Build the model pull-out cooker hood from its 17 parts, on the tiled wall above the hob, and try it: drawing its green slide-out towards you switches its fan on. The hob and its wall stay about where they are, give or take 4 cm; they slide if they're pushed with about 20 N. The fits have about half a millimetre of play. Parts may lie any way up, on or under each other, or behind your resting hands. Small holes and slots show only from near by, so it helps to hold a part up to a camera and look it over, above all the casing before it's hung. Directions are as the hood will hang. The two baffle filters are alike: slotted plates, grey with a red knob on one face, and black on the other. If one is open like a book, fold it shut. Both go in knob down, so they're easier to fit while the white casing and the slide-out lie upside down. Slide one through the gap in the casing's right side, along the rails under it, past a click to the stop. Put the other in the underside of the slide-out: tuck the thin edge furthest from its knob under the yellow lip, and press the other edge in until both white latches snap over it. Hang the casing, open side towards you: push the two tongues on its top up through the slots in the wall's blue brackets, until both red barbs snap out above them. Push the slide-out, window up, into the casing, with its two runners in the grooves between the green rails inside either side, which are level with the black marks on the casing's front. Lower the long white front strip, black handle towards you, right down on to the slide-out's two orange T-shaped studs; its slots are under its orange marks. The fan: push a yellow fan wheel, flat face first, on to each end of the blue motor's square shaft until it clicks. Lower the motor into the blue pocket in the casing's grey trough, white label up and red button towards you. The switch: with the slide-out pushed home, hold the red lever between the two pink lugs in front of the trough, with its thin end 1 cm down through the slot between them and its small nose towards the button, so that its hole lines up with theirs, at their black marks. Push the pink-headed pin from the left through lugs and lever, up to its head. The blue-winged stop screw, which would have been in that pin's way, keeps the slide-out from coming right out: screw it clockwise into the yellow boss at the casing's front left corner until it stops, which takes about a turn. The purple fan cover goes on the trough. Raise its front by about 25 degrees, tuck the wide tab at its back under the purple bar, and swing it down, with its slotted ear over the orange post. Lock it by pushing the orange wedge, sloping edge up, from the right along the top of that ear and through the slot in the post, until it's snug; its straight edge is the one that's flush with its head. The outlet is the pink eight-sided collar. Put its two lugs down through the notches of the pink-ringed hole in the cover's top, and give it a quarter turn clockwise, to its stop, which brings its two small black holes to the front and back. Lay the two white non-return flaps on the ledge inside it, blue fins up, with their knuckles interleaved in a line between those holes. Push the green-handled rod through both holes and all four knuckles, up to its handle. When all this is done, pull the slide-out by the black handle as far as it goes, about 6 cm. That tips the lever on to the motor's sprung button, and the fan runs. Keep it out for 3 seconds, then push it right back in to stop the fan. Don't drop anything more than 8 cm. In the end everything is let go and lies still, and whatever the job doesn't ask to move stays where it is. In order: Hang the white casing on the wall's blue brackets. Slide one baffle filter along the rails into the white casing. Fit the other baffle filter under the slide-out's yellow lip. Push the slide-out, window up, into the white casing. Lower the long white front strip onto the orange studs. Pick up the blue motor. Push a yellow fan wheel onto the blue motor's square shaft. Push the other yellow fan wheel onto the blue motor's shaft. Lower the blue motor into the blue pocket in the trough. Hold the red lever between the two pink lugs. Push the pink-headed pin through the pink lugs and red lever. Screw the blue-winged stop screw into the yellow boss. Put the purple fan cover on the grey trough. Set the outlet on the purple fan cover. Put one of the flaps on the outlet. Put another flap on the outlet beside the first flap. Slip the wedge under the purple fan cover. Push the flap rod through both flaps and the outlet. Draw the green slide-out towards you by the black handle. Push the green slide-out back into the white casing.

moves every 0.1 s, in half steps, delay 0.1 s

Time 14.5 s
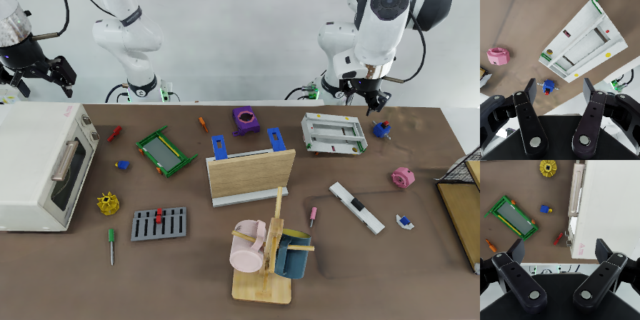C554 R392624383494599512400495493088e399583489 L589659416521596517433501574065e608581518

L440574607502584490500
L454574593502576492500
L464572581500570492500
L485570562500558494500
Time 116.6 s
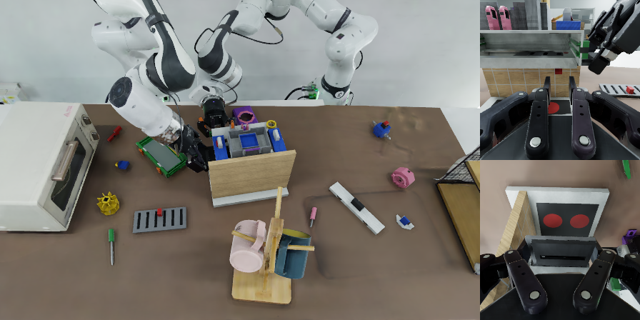C554 R479691387549587510480500598073e408586483 L488690404519500402402500481027e541644555

R500500500500500500509
hold
R498494498
R498488498
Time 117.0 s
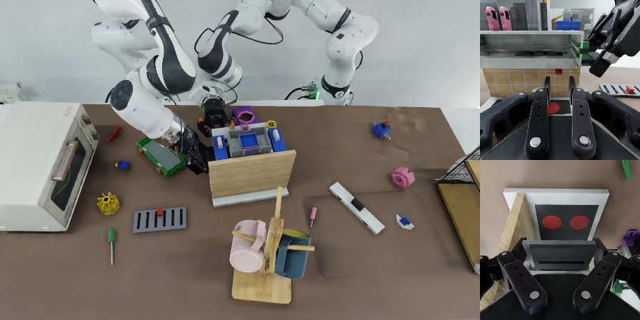C554 R479692387549586511480499598081e408586482 L488690404519500402402500481027e541644555

R498486500
R496490502
R496492504
R494494506
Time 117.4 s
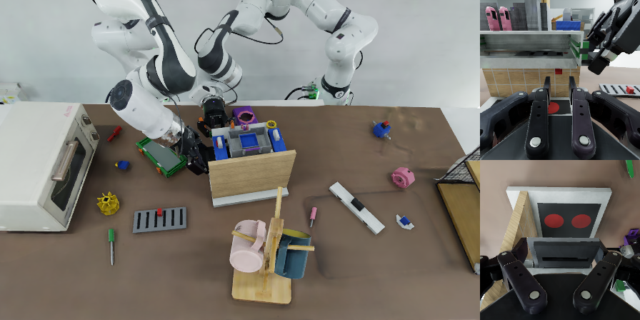C554 R479691386549586510480500598081e408586482 L488690405519500402402500481027e541644555

R494494506
R494496508
R494500508
R496502508
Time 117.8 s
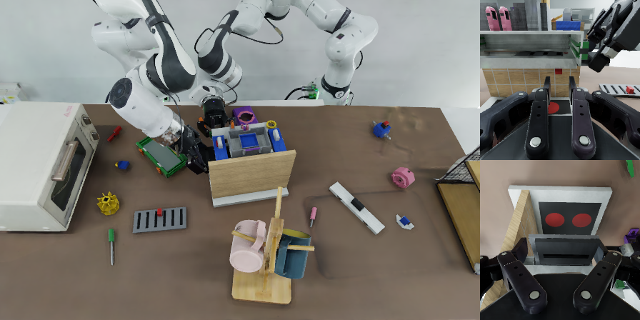C554 R479690386549587510480501598081e408586482 L488690405519500402402500481027e541644555

R496504508
R496504504
hold
hold
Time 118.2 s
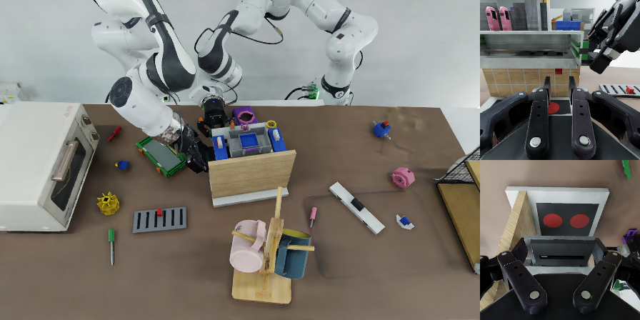C554 R479691387549587510480500598081e408586483 L488690405519500402402500481027e541644555

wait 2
L504500486
L507500474
L511500462
L513500450
L511500444
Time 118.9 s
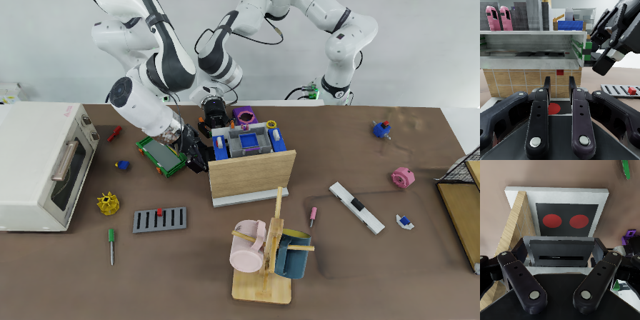C554 R479691387549587510479500598081e408586483 L490690403520500402402500480027e541644554

L507500440
L503498446498506498500
L499498454496506498500
L495496460496506498500
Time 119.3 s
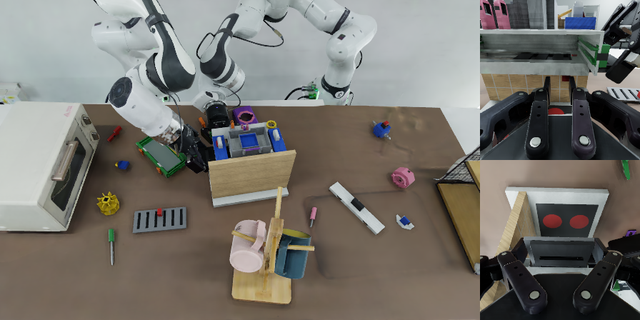C554 R479691387549587510480500598081e408586483 L493691397522502402402499478027e539644551

L497496458496506496500
L503496460496506498500
L511496462496506498500
L519496462496506498500
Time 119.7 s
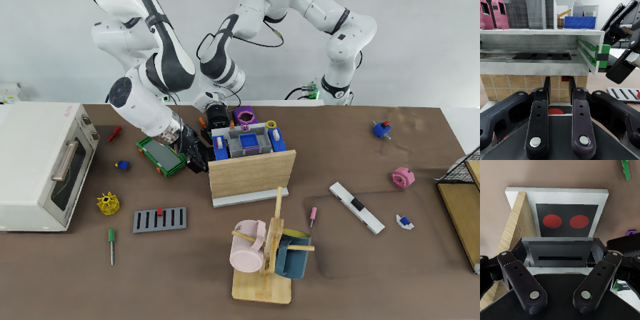C554 R478691387549587510480500598081e408586483 L492691397521502402402499479027e539645551

L525496465496506498500
L539496469496504498500
L553496471494504498500
L565496473494502498500
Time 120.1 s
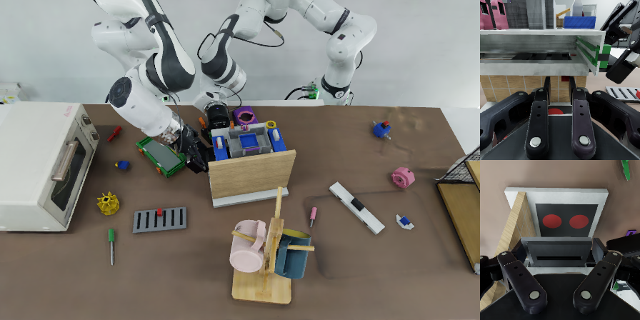C554 R478691387549587510480500598081e408586483 L492691397519503402402499481027e539645551

L577496478494500498500
L588496480494498498500
L594494480494498500500
L594494480494498500500
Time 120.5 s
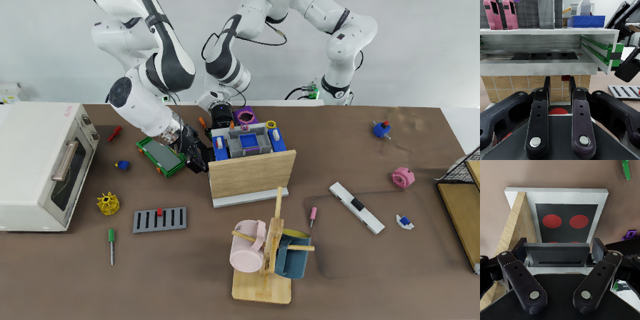C554 R478691387549587510480500598081e408586483 L496691397518503402402501482027e540646554

L596492480492498500500
L586492480492498500500
L579492478492498500500
L569492476492498500500
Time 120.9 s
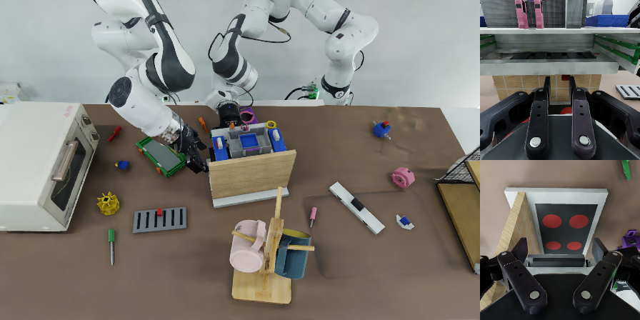C554 R478691387549587510480501598081e408586483 L502691398518503402402500482027e542646557

L563492475492498500500
L563492475492498498500
L563492475492498498500
L565492475494498498500
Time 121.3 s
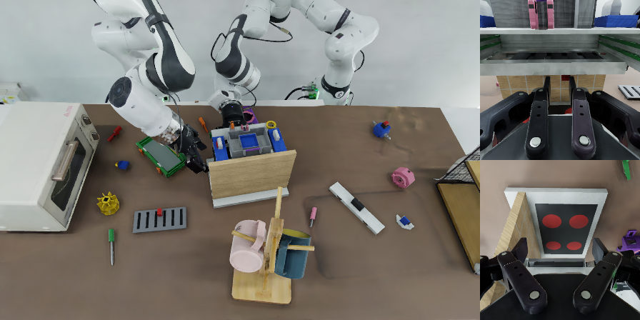C554 R478691387549587510480501598081e408586483 L504691399517503402402500483027e542647558

L565492477494496500500
L563492475494496500500
L559492475492496500500
L555492475492496500500
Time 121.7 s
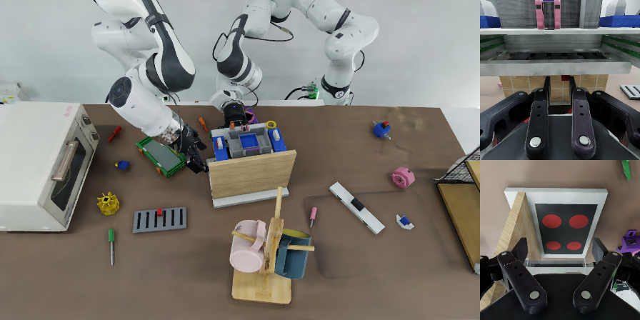C554 R478691387549587510480501598081e408586483 L506691399517503402402501483027e543647559

L553494473492496500500
L553492473492496500500
L553492473492496500500
L553492473492496500500
L553492473492496500500
L553492473492496500500
L553492473492496500500
L553492473492496500500
L553492473492496500500
L553492473492496500500
L500500500500500500500
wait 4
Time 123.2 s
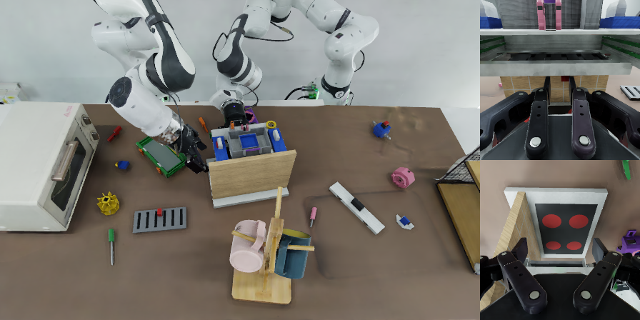C554 R478691387549587510480501598081e408586483 L506691399518503402402500482027e543647559

Le500500500
Le500500500
L502502504498498500532
L502500510496494500532
L500500510496496500530
